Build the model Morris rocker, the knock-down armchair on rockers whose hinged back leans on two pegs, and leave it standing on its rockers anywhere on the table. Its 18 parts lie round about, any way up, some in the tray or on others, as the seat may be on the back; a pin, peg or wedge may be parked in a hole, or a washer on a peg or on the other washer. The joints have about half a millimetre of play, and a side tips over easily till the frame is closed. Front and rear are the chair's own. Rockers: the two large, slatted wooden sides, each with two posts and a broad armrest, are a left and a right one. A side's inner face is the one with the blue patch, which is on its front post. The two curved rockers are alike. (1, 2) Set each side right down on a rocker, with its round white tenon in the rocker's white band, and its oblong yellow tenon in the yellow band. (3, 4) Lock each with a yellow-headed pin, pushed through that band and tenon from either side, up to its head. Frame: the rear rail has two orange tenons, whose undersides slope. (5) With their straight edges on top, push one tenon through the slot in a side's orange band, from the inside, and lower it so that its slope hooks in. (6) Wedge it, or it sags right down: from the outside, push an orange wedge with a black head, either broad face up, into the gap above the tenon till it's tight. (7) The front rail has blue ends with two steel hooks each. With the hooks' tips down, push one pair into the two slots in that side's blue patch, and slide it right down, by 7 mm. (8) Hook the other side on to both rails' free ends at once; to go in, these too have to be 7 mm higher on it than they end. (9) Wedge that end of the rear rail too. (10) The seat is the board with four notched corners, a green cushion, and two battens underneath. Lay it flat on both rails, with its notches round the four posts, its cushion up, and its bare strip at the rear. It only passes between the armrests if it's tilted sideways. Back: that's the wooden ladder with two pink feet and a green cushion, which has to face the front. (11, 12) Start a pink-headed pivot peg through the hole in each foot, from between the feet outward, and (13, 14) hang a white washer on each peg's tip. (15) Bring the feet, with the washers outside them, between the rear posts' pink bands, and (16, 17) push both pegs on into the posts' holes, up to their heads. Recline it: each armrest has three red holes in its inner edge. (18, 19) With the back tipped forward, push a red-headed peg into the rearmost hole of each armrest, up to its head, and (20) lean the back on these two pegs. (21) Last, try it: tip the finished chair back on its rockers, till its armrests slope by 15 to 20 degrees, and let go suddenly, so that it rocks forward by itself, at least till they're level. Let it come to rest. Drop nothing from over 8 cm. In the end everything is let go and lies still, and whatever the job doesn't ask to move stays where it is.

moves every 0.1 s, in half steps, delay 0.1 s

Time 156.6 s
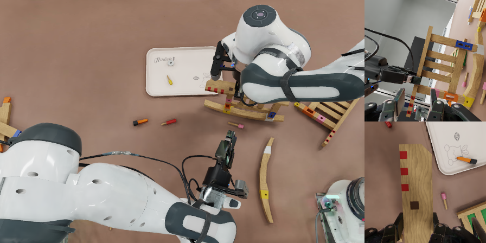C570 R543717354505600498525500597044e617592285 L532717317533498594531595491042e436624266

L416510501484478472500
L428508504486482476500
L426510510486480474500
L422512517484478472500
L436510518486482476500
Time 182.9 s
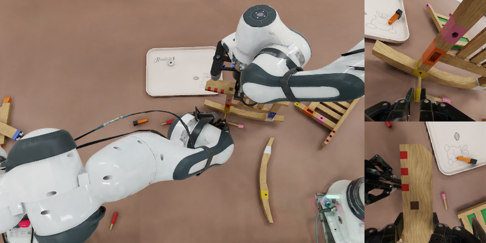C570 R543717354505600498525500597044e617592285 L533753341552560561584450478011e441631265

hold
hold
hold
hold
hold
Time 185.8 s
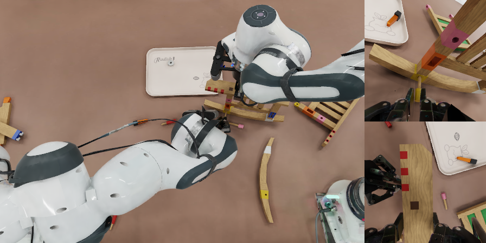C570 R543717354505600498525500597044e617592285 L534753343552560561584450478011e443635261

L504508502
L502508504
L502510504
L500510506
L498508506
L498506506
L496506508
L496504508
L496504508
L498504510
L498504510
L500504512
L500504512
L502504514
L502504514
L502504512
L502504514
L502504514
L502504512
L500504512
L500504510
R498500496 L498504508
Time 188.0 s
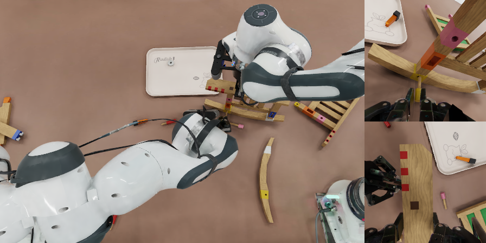C570 R544717355504600499526500597044e617592285 L535753344552560561584450478011e443636261

R496500494 L498504506
R496500494 L498502506
R498500494
L500498492
L500498486
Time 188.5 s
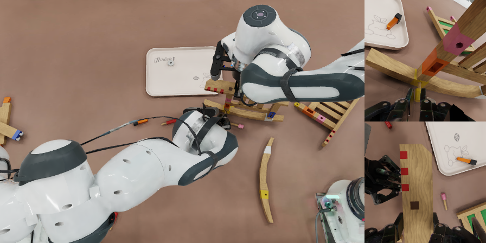C570 R543717354504600499525500597044e617592285 L535754347552559562584450478011e444637262

L500498486
L500498486
L500498486
L500498488
L500498490
L500498492
L500500496
L502500502
L502500504
L504500508500498500490
L504500508
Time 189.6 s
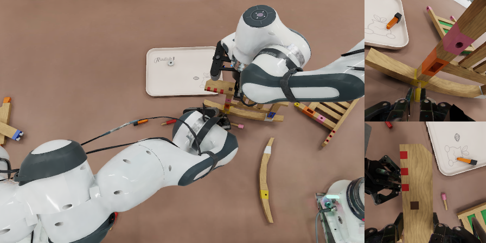C570 R543717354504600499525500597044e617592285 L535754346552560562584450478011e444637262

L504500510498496500490
L504500512496498500490
L504500514
L504500516496504502490e502500526
L504500516496506502490
L504500518500506500490
L504500516502506498490
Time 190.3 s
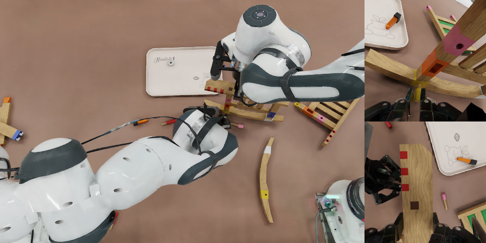C570 R543717354504600498525500597044e617592285 L535754347552560560584450477011e444637263

L504500516506502498490
L506502516508498496490
L506502516506494498490
L506500516506492498490
L504500518504492500490
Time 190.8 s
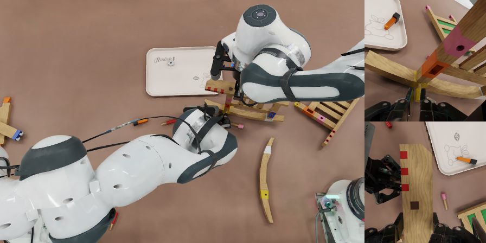C570 R543717354504600498525501597044e617592285 L535754348553559561583449478011e444637264

L504500518502496502490
L504500516
L504500518500502504490
L504500518
L504500518502504504490
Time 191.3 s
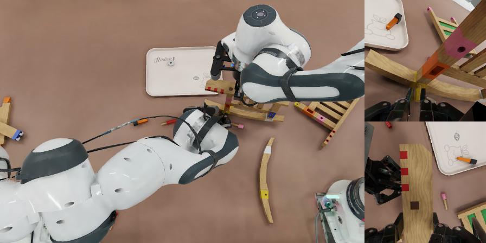C570 R543717354504600498525501597044e617592285 L535754348552559562583448480011e444638263

L502500518504504504490
L502502516504504502490
L502502510
L500500506
L500500504
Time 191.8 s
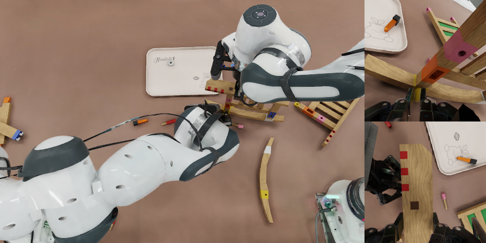C570 R543717354504600498525501597044e617592285 L536754349552560561584450478011e444638264

L500500504
L500500504
L498500504
L498500504
L498500504
L498500504
L498500504
L498500504
L498500502
L500500502
L500500502500498498514
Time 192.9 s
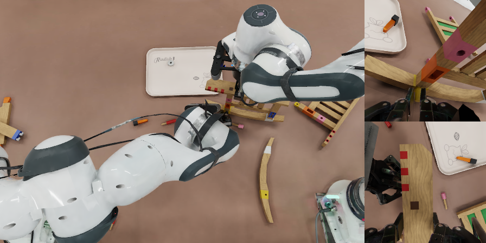C570 R543717354505600498525501597044e617592285 L536754349552560561584450477011e444638265

L500500502500498498510
L500500502500498498510
hold
L500500496
hold
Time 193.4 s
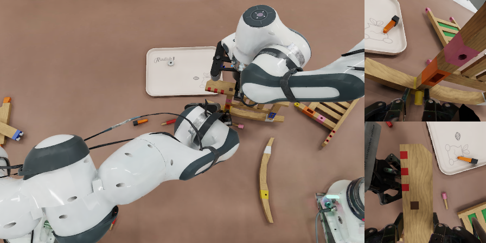C570 R543717354505600498525501597044e617592285 L536754350552559561584450477021e444638265

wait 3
L498500496
L498500496
L498500496
L496500494
L496500492
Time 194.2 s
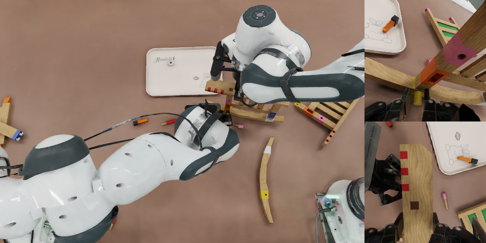C570 R543717354505600498525501597044e617592285 L536754350552559561583450478021e444638265

L494500488
L492500484
L490500482
L490500480
L488498480
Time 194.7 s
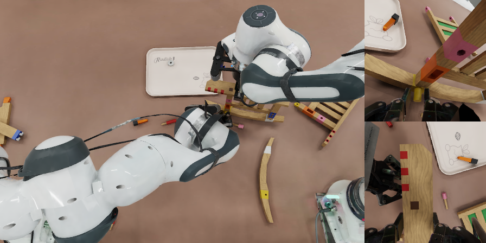C570 R543717354505600498525501597044e617592285 L536754348552559561583449478021e444638264

L488496480
L488494480
L488492482
L488492484
L488492488
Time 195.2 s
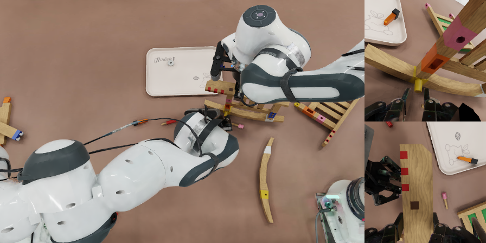C570 R543717354505600498525501597044e617592285 L536755345553559561583449478021e444638262

L490494490
L492496494
L494496496
L496498496
L496498498
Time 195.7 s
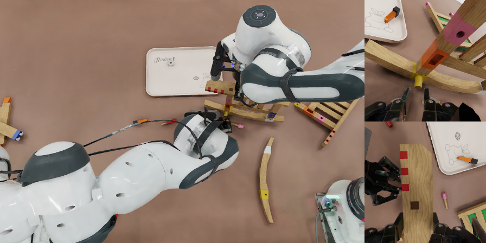C570 R543717354505600498525501597044e617592285 L536756344552559561583449478021e444638261

L494498498
L494498498
L494498498
L494498498
L494498498
L496498500
hold
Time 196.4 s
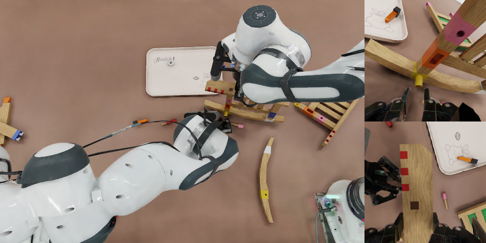C570 R543717354505600498525501597044e617592285 L536756344552559561583449478021e444638261

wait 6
L500498500
L500496500
L500492500
L500488498
L500484498
L500482496
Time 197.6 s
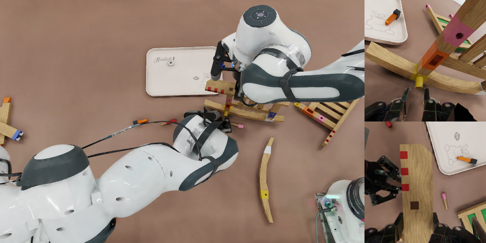C570 R543717354505600498525500597044e617592285 L536755345552558562583450477021e444638260

L500474494
L498466492
L498454490
L496442490
L496440488
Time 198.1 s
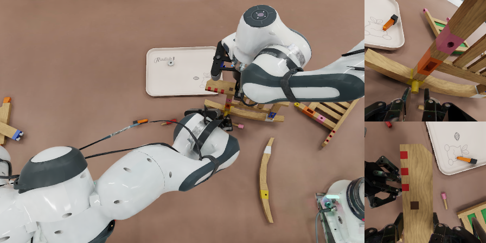C570 R543717354505600498525500597044e617592285 L536750345552558563583450477021e443637259

L492442488
L490458488
L490474490
L488488490
L490494490
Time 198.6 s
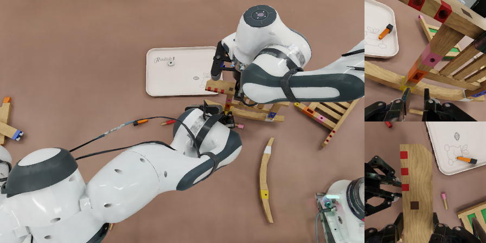C570 R543717354505600498525500597044e617592285 L537744345552558563583450477021e441633257

L490496490
L492494490
L494492492
L496492494
L498494496
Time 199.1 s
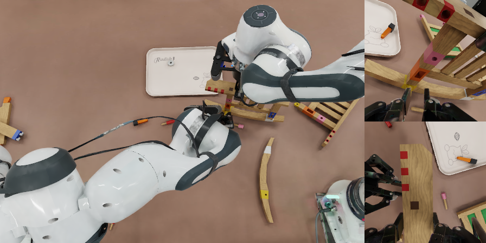C570 R543717354505600498525500597044e617592285 L536743344552559562584450478021e441633257

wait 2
L502504500
L502504500
L502504500
L502504500
L502504500
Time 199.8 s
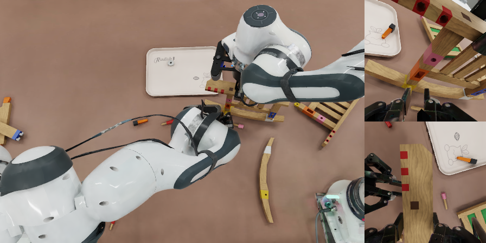C570 R543717354505600498525500597044e617592285 L535743344552559562584450478021e440631257

L502502502
L502502504
L502502504
L502502504
L502500502
L500498502
L498496498
L496494496
L494492494
L492490492
L490486488
L488482486
L486480484
L486476486e488486474
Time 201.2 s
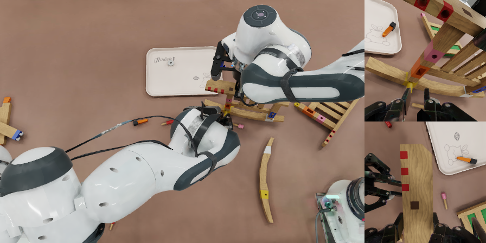C570 R543717354504600498525500597044e617592285 L535743342552560561584450478021e440631256

L484472486e484484472
L482470484
L472464472
L464456462
L452444450
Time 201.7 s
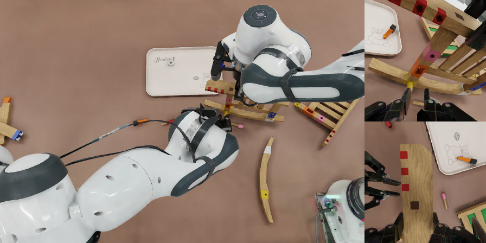C570 R543717354504600498525500597044e617592285 L533740340552559562584451476021e437628252

L444432438
L438428432
L436428430494498496500
L442438440494496496500
L448448450494496496500e442464446
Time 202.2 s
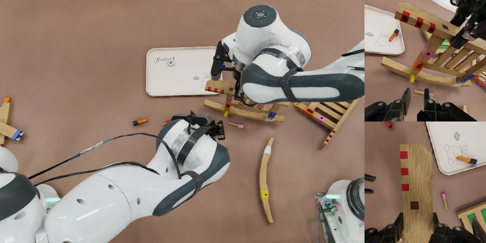C570 R543717354504600498525500597044e617592285 L524729329553559562584452475021e430621243

L464464470494496496500
L478478484496494496500
L488486494496496496500
L492488498496496496500
L496486500496496496500
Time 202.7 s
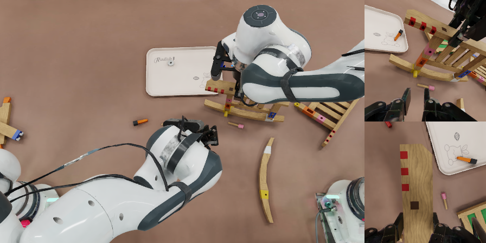C570 R543717354504600498525500597044e617592285 L520727326552559561584452475021e424618238

L498486498496496494500
L500486496
L500490494
L500494492
L498498496
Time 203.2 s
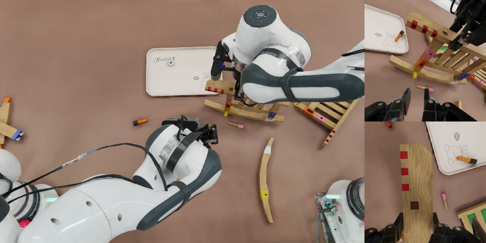C570 R543717354504600498525500597044e617592285 L520725326552559562583449478021e424618238

hold
hold
hold
hold
hold
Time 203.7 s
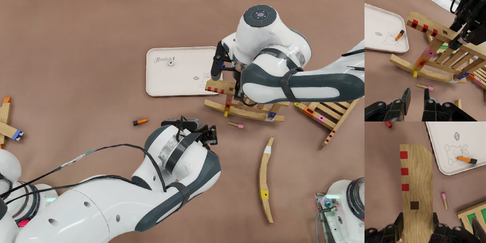C570 R543717354504600498525500597044e617592284 L520725325552559561583449478021e423618237

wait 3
R500496500
R500490500
R500476500
R500462500
R504442502
R510422504500502500490
R530410512500506500490
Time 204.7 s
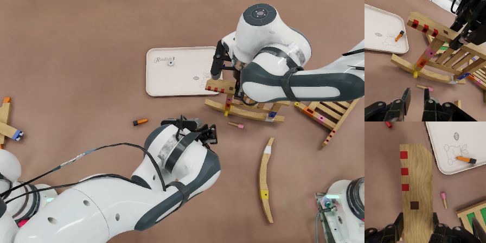C570 R544715354505600498526500597044e618592283 L520725326552559561583449478021e423617238

R550404518500508502490 L502502498
R570416526500512502490
R582428531500512502490
R574446524500512502490
R578460523500512502490
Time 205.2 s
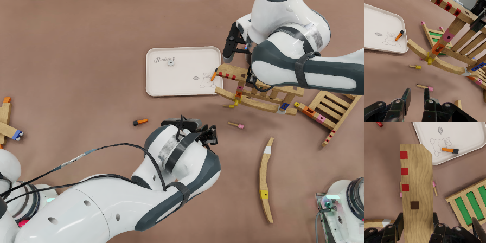C570 R554704361506600498534499594044e621590276 L520725326552559561583449478021e423617238

R582468521500512504490
R576472516500510504490
R582470517500512504490
R584468519500512502490
R576470514500512502490
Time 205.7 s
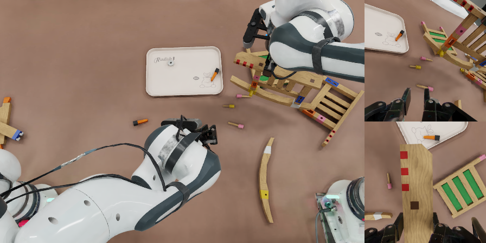C570 R568702368506600498542499591044e623590274 L520725326552559561583449478021e423617238

R580470517500512504490
R584472519500512504490
R576474516500510504490
R580474519500512504490
R582476519500512502490
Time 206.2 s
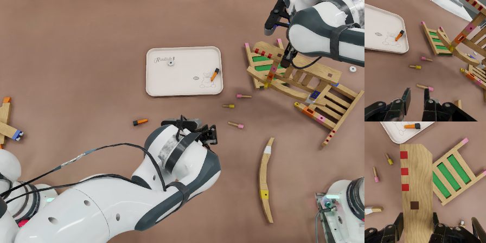C570 R582700374505600498550500586044e625589273 L520725326552559561583449478021e423617238

R574478516500510502490
R580478519500510502490
R584480521500512500490
R578480519500510500490
R584482523500510500490
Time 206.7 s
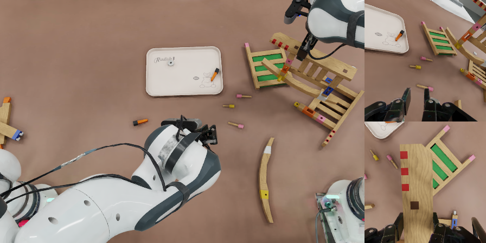C570 R596699379503600497559501581044e627589274 L520725326552559561583449478021e423617238

R588482527500510498490
R580482527500508498490
R584484531500508498490
R586484537500510498490
R578486537500508496490
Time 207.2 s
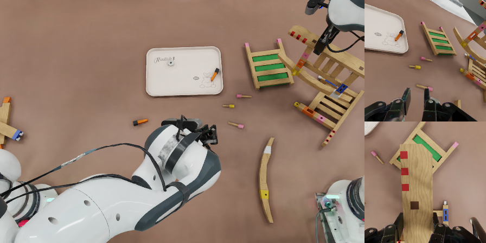C570 R611699383502600497566501575044e629589275 L520725326553559561583449478021e423617238

R582486545500508496490
R584488549500510496490
R576490548498508498490
R582492553498508498490
R586492555498510498490
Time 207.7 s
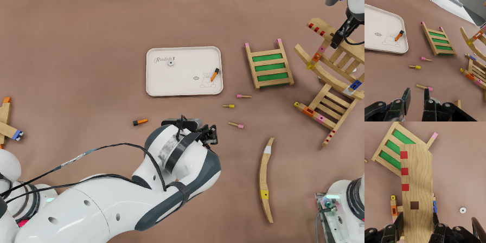C570 R624698389502600497573501568044e631589278 L520725326553559561583449478021e423617238

R580492551498508496490
R584490551498508496490
R586490551498508496490
R578490547498508498490
R584492549496508498490
